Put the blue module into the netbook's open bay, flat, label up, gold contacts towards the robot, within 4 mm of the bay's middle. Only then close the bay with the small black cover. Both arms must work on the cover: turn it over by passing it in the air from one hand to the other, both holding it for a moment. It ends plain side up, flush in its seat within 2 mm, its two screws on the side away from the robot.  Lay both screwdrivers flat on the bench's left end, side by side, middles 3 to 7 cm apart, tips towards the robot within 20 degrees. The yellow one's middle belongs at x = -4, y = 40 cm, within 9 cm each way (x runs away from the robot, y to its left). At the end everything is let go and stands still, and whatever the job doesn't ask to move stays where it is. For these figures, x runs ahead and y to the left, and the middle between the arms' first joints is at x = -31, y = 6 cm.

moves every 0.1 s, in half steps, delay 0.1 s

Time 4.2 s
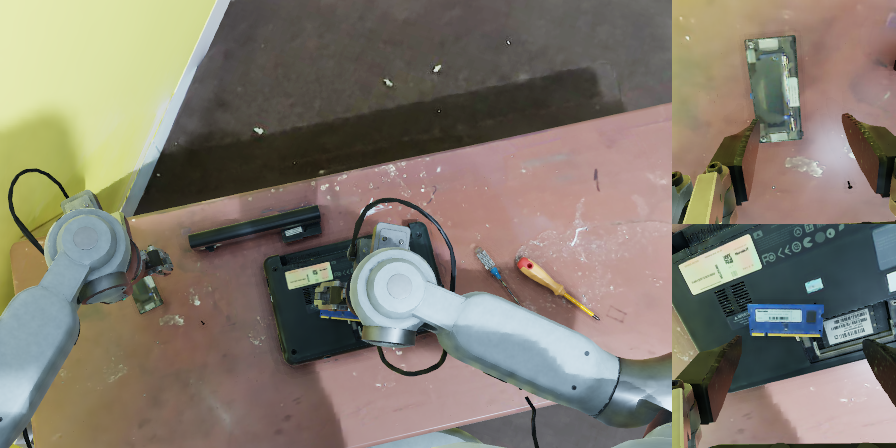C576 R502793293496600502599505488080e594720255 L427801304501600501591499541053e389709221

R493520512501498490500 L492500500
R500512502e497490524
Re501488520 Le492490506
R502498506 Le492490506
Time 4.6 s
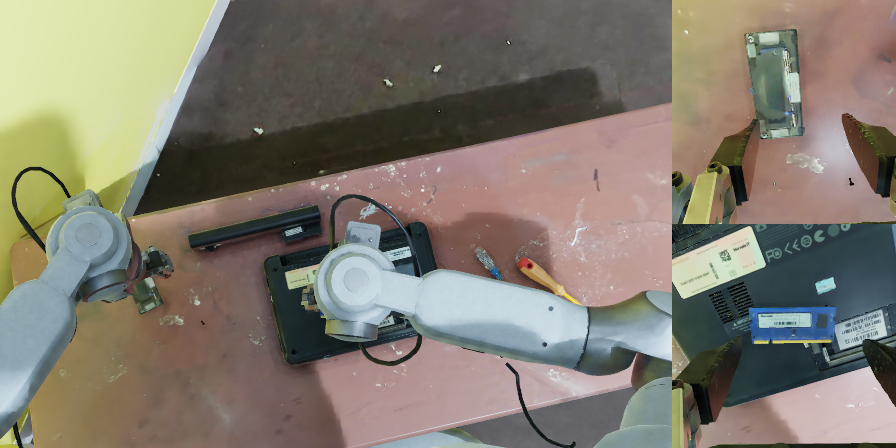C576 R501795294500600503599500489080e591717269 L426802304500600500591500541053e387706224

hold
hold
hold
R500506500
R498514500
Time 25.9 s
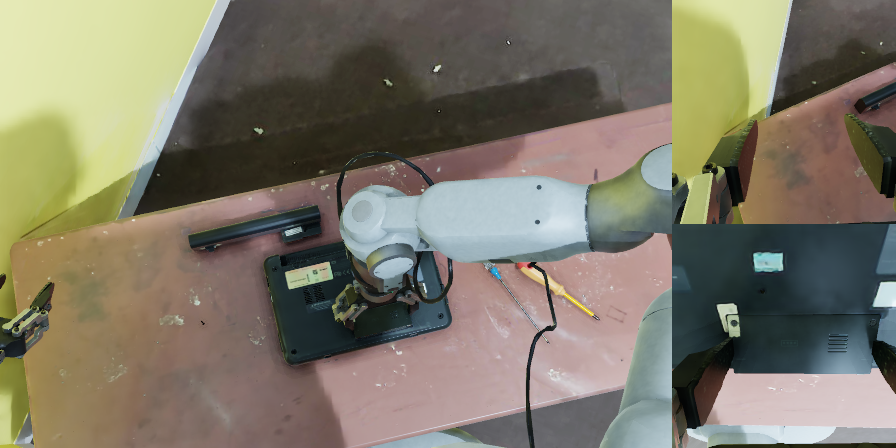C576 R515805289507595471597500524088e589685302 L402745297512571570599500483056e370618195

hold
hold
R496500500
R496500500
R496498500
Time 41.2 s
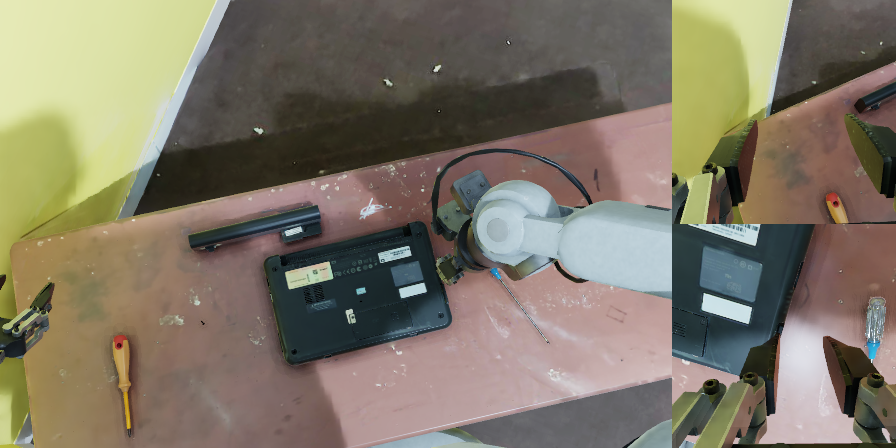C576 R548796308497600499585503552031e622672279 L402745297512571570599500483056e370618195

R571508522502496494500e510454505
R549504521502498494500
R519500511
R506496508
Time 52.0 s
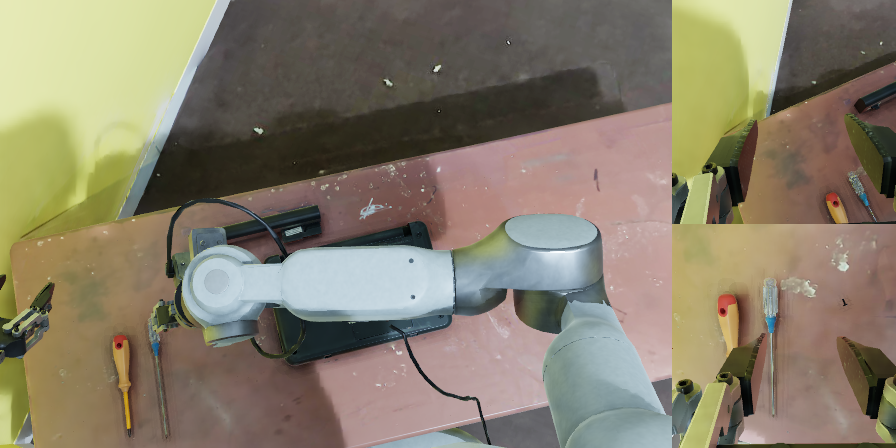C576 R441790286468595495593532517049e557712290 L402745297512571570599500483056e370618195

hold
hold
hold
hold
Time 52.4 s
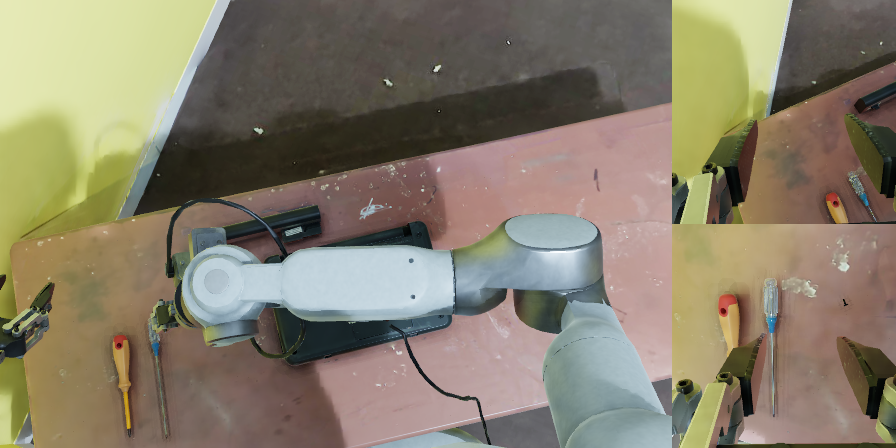C576 R441790286468595495593532517049e557712290 L402745297512571570599500483056e370618195

hold
hold
hold
hold
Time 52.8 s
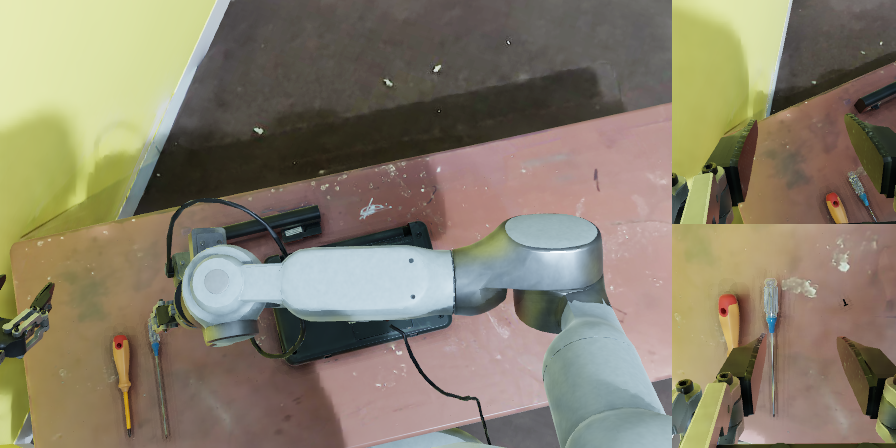C576 R441790286468595495593532517049e557712290 L402745297512571570599500483056e370618195

hold
hold
hold
hold
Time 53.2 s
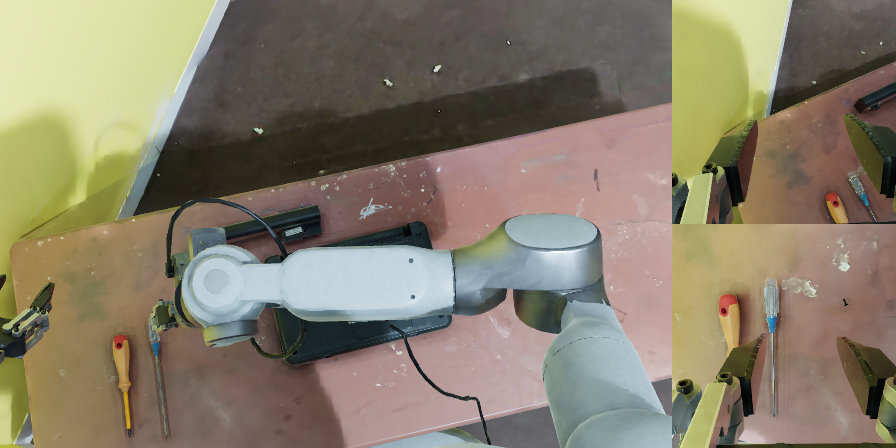C576 R441790286468595495593532517049e557712290 L402745297512571570599500483056e370618195

done
